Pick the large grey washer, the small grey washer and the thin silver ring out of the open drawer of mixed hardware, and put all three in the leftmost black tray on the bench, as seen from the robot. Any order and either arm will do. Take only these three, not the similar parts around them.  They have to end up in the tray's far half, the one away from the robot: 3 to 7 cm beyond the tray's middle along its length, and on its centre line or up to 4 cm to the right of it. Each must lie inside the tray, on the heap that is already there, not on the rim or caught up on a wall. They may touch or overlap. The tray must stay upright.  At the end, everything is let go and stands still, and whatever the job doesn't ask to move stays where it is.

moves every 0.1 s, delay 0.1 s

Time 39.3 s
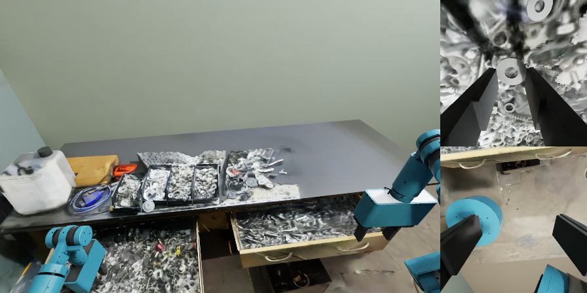C535 R603634332501600498600499504072e637617306 L387718341509600504499496600027e397654266 E500536

L504456517502515503500
L505447522503518504500
L506443523503520504500
L509442524503522504500
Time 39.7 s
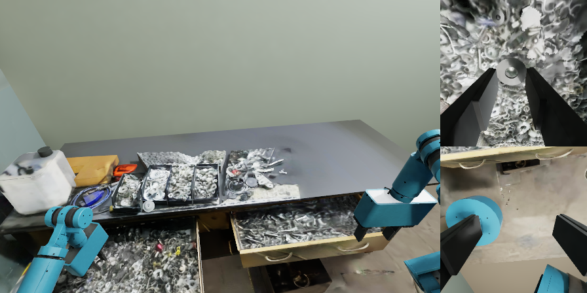C535 R603634332501600498600499504072e637617306 L389700348506600505523494597027e393650275 E500536

L512443524503523504500
L513443524503523504500
L513443523503524504500
L514443523504524504500
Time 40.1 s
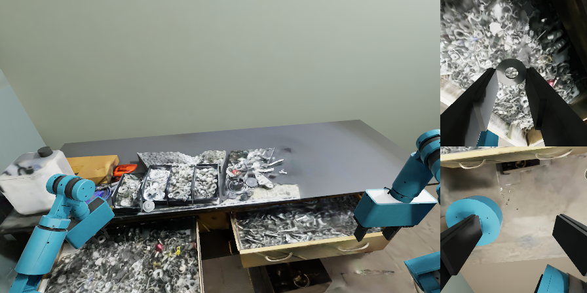C535 R603634332501600498600499504072e637617306 L394676357502600506555493583027e390642290 E500536

L514443524504524504500e502470538
L514451529503523504500e503467538
L514459535503522504500
L513476546503521504500
